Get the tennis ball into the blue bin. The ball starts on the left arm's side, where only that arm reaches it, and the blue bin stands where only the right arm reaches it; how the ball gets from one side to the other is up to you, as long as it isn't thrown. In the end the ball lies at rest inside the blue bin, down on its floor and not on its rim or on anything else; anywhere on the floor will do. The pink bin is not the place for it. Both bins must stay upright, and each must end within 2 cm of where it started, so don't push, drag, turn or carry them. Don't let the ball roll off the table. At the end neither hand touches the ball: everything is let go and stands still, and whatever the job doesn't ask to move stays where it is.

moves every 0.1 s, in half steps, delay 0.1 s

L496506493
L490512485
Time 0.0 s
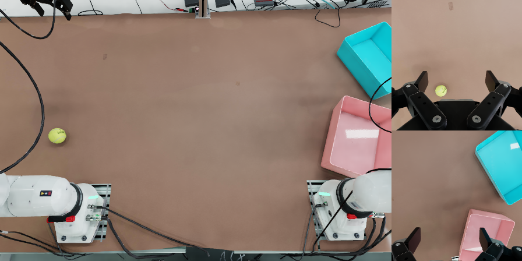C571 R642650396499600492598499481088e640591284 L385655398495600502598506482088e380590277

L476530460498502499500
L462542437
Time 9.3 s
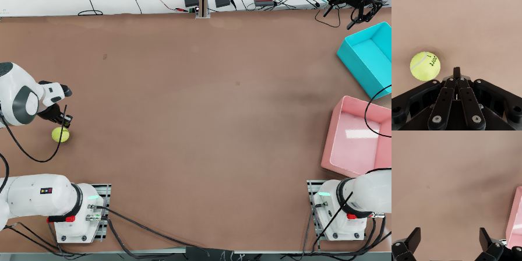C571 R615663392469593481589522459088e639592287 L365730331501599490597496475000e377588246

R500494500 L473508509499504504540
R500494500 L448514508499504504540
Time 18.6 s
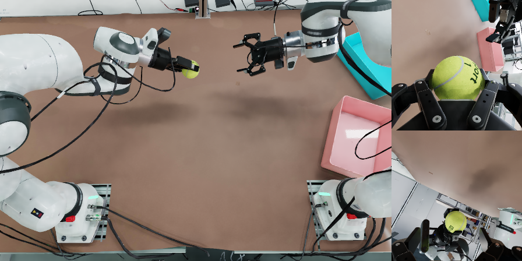C571 R533694382406534499515540409088e628597295 L501699376586551499546421460069e400598291

R458516523 L624522556504500470490
R461514526 L605522548503498474490
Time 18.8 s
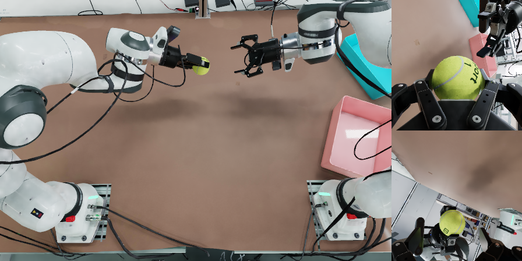C571 R531695381406535499515540409088e627597296 L511699379590544499540418459069e404602296

R466512526 L578522539504498480490
R470512527 L560522531502496484490
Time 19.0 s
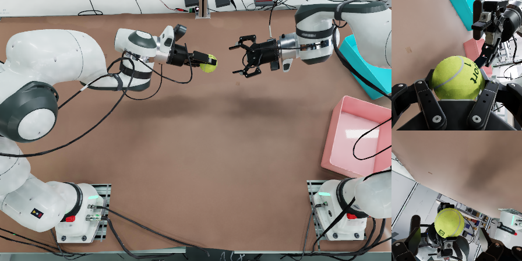C571 R529695381406535500515540409088e627597296 L518699382592540498535416458069e406605300

R474510526 L542520522503496488490
R476508525 L529520516503496490490
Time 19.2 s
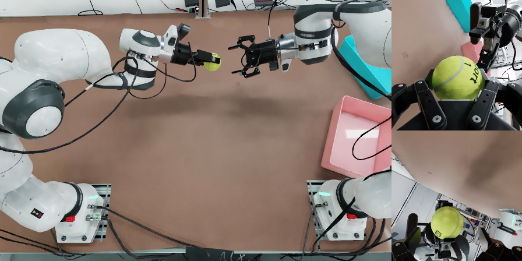C571 R528696382406535499515540409088e626598297 L521699383593537498533416458069e408607302

R478508525 L521520512502496492490
R478508525 L518522509502496494490
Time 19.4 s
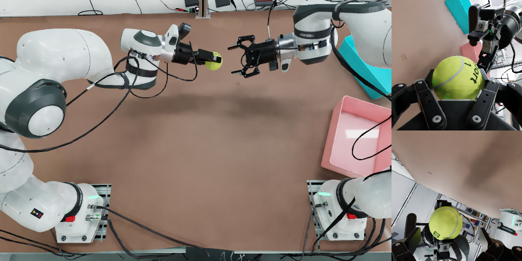C571 R528696382406535500515540409088e626598297 L522699384593537498533416458069e408608302

R481508522 L518524509502496494490
R487508515 L518524509500496494490
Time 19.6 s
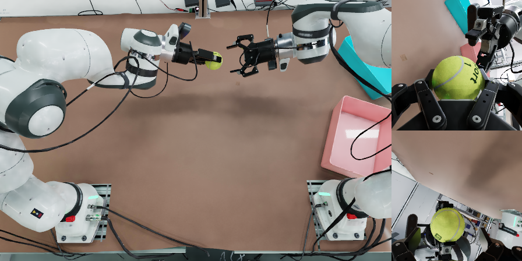C571 R527696383406535500515540410088e626598298 L522699384593536499532415457069e408608302

R495504509 L516524509500496494490
R501500504 L512518508
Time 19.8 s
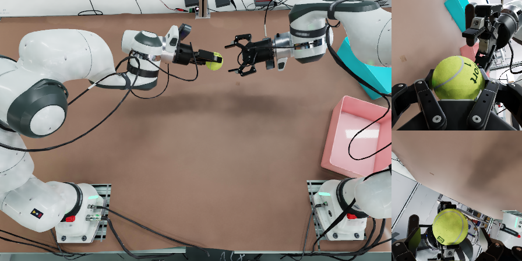C571 R525697384406534500514540410088e625599300 L523700384594535499532415458069e409609303

R504496501 L507510506
R505494497 L503500503
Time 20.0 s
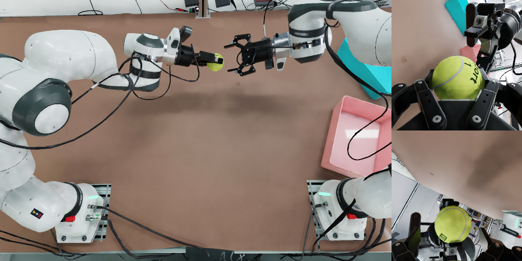C571 R525698385406534500514540409088e625600300 L524702385594534500531415458069e409610304

R505494497 L499492502
R505494497 L499490498
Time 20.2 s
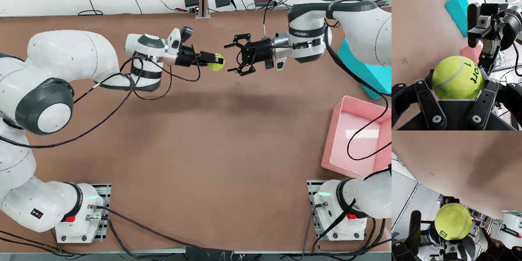C571 R525697385406534500514540410088e625600300 L524703385594534500531415458069e410611305

R505496495 L497494497
R505496495 L495496495
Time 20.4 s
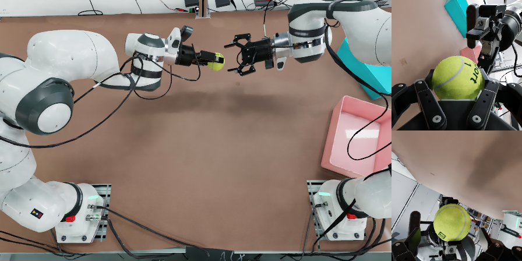C571 R525697385406534500514540410088e625600300 L524702386594534500531415458069e410611305

R504496495 L495496495
R504496495 L495496495
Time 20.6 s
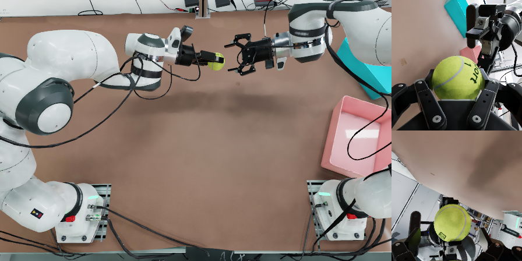C571 R525697385406534501514540409088e625600300 L524702386594534500531415458069e410611305

R502496492 L495496495
R502496492 L495496495
R502496492 L495498495
R504498495 L495498495
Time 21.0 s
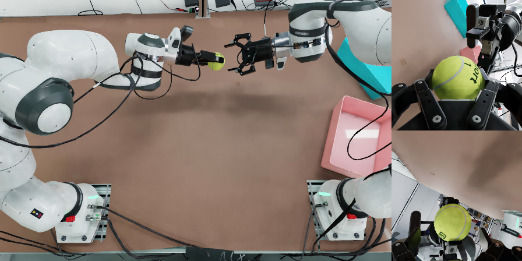C571 R525697385406534501514540410088e625600300 L524702386594533500530415458069e410611305

R504500495 L495500495
R503500497 L495500495
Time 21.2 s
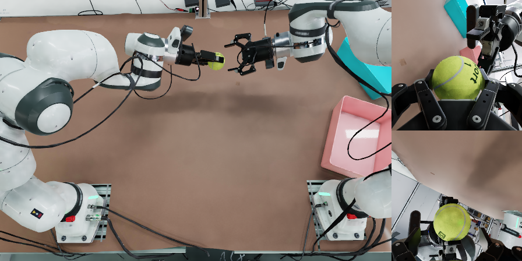C571 R525697385406534501514540410088e625600300 L524702386594533500530415458069e410611305

L495502495
L497500497
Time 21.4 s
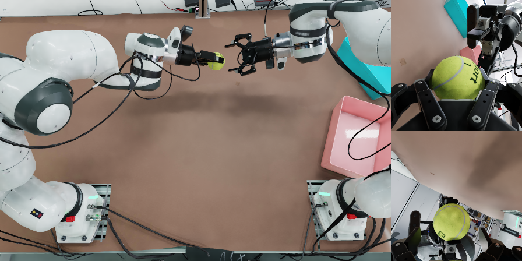C571 R526697385406534501514540410088e625599300 L524702385594534500531415458069e410611305

hold
hold
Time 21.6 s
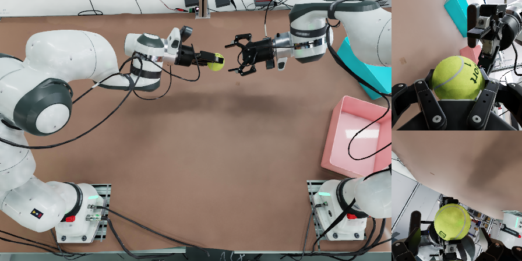C571 R526697385406534501514540410088e625599300 L524702385594534500531415458069e410610304

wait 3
R492504500
R484506499
R465514498
R446522499
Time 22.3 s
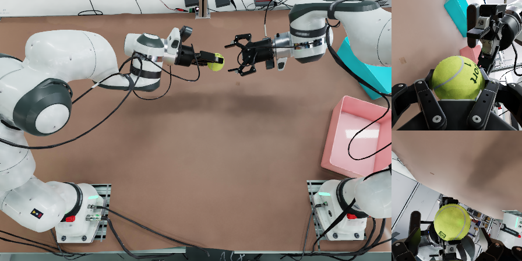C571 R525697384406534500514540410088e625599299 L524702385594534500531415458069e409610304

R437530501
R434536506
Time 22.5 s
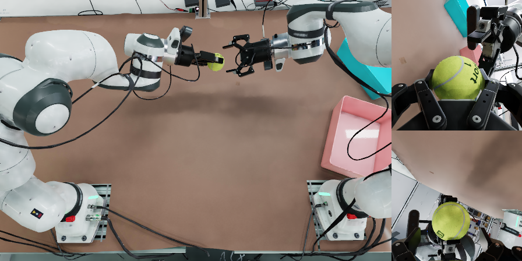C571 R523697383406534500514540409088e625599299 L524702385594534500531415458069e409610304

R440536514
R446532520
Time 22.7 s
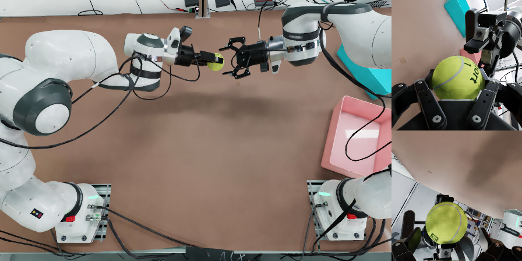C571 R519698382406534500514540409088e623600300 L524702385594534500531415458069e409610304

R456528523
R464524523
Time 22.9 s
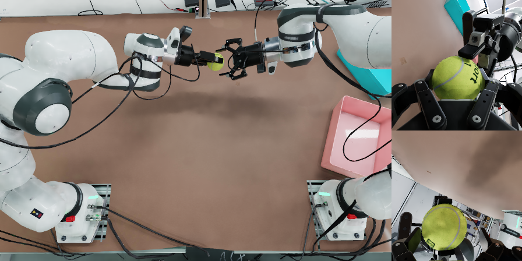C571 R517699381406534500515540409088e622601301 L524702385594534500531415458069e409610304

R471520521
R476518520
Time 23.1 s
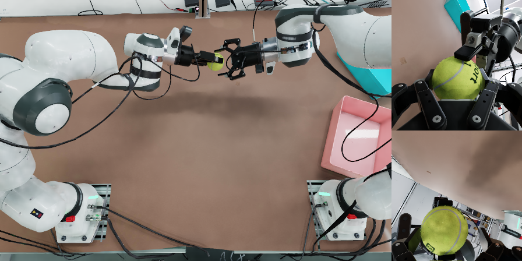C571 R515700382406534500515540409088e622602302 L524702385594534500531415458069e409610304

R478516519
R478516519
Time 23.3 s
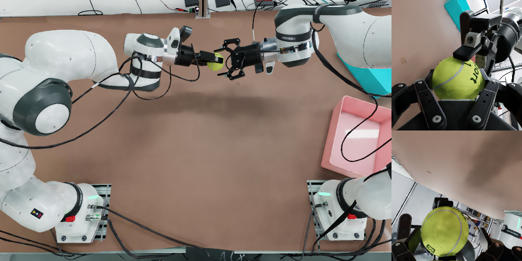C571 R515700382406534500514540409088e622602302 L524702385594534500531415458069e409610304

R481516515
R487514511
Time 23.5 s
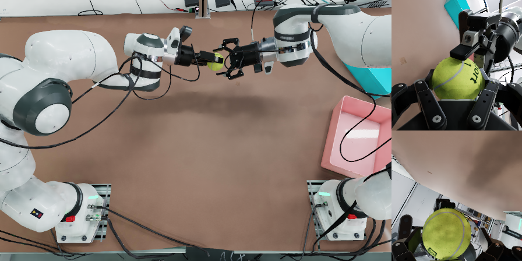C571 R514701383406534500514540409088e621603303 L524702385594534500531415458069e409610304

R494508507
R501502504
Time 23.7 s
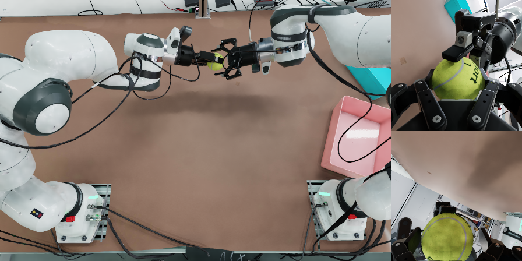C571 R512702384406534500514540409088e620604304 L524702385594534500531415458069e409610304

R504496501
R504494499
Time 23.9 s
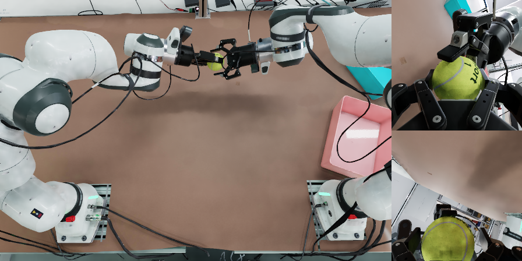C571 R512703384406534500514540409088e620604305 L524702385594534500531415458069e409610304

R503494497
R504496495
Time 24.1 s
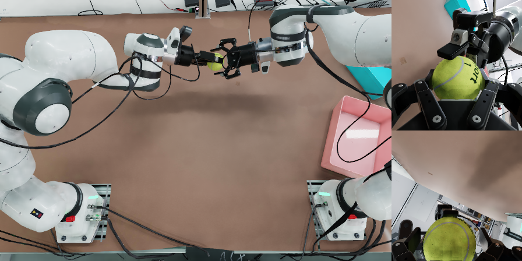C571 R512703385406534501514540410088e620605305 L524702385594534500531415458069e409610304

R502496494
R504496495
R504496495
R504494495
R504494495
R504496495498500499460
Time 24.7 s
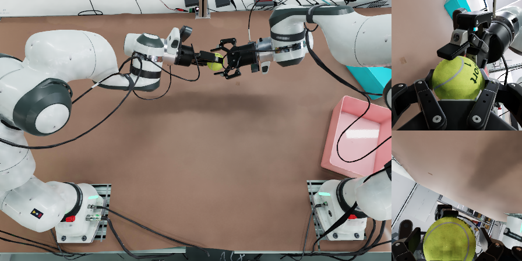C571 R512702385406534501514540410088e620604305 L524702385594534500531415458069e409610304

R504496495498500499460
R504498495498500499460
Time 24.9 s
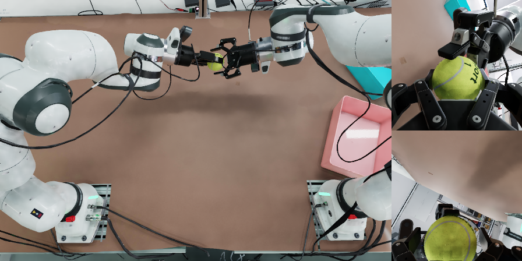C571 R512702385406534501514540410079e620604305 L524702385594534500531415458069e409610304

R502500494498500499460
R501500496498500499460
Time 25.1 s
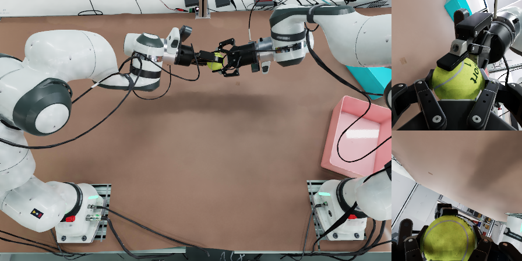C571 R512702385406534501514540410068e620604305 L524702385594534500531415458069e409610304

R501500496498500499460
R501500498498500501460
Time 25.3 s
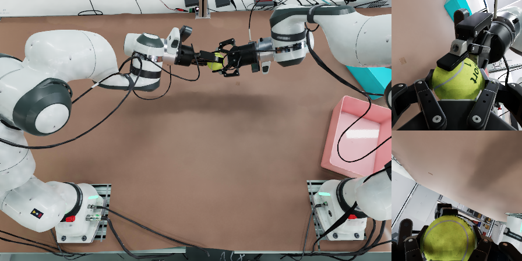C571 R512702385406534501514540410068e620604305 L524702385594534500531415458069e409610304

L500502500499502502520
L500502500501502502520
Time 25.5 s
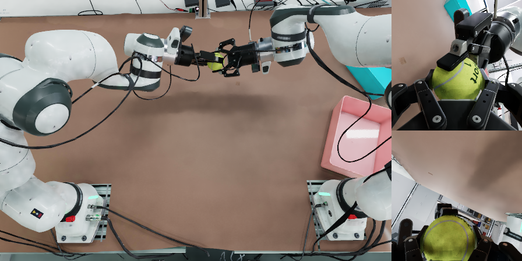C571 R512702384406534501514540410068e620604304 L524702385594534500531414458069e409610304

R509496498 L489498501501502502520
R519492499 L481496501501502502513
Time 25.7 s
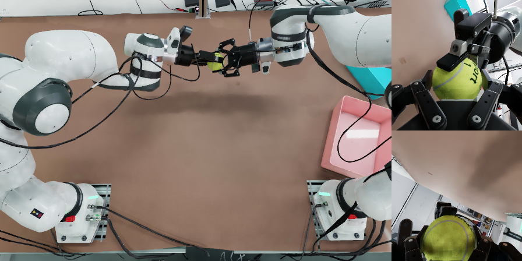C571 R513702384406534501514540409068e620604304 L524702385594534500531414458082e409610304

R549482502 L456488500
R576472503 L434478498
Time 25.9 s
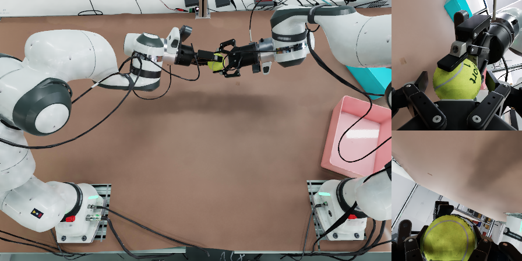C571 R514702384406534501514540409068e620604304 L523701386594533501531414458088e409610304

R617470504501498496490 L421476492
R649470503500496492490 L415476484
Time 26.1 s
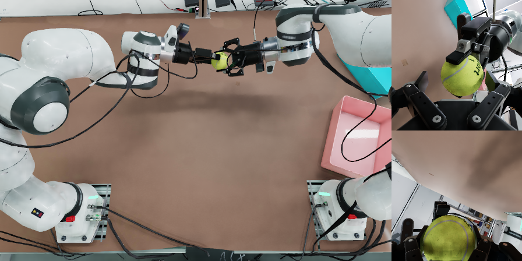C571 R520700385406534502513540409068e623602302 L519699388595533501530414458088e407609304

R669480504499496481490 L429482478
R677490504499496475490 L445488474
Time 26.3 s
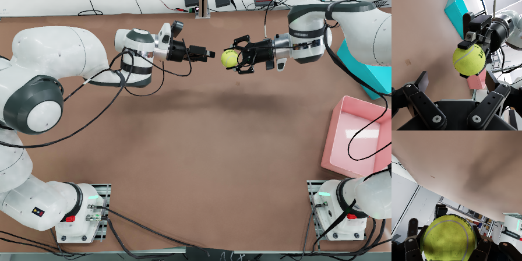C571 R530699387407536502514540409068e625600300 L516698388595532501530414458088e405608303

R676498504499496468490 L462496473
R674504503500496465490 L474502474
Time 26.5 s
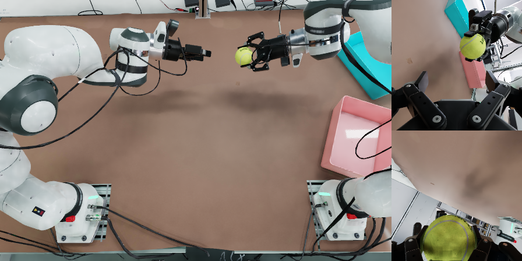C571 R543699388409542502516538409068e629597297 L513696388595532501530414458088e404606302

R671508507500496463490 L479504478
R670508509498496462490 L481504480
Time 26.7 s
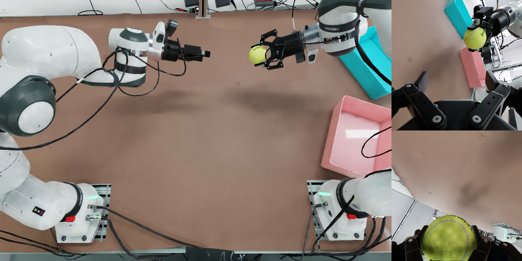C571 R557699389414551502520537409068e633595293 L512696387595533501530414458088e403605302

R672510509498496462490 L482504482
R673510512498496462490 L483500485
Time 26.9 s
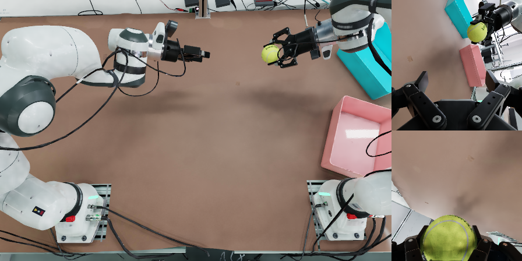C571 R570700390419559502523534409068e635594291 L511697387594533501530415458088e403605301

R673512514499496460490 L489498488
R672512515499496460490 L493498494
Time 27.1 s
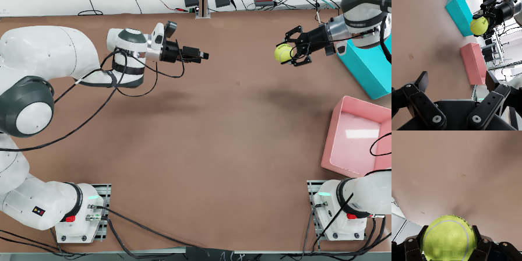C571 R587701391427568502527531409068e638592289 L510697385594534500531415457088e403604300

R673510520499496460490
R674508524499496460490
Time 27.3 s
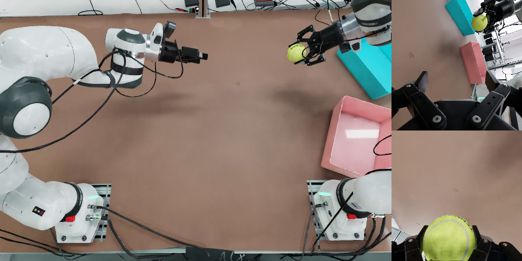C571 R596702391432574502529529409068e639592288 L509696385594535500531415457088e402604300

R675506527499496460490 L503502503
R677506527497496460490 L503502503
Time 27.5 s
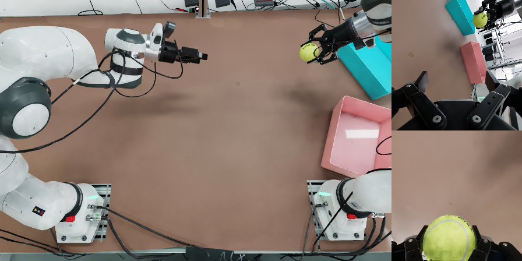C571 R609703393440580502532526409068e641592287 L509696385594535500531415457088e402604300

R677508527497496460490 L503502503
R679510530497496458490 L503502503
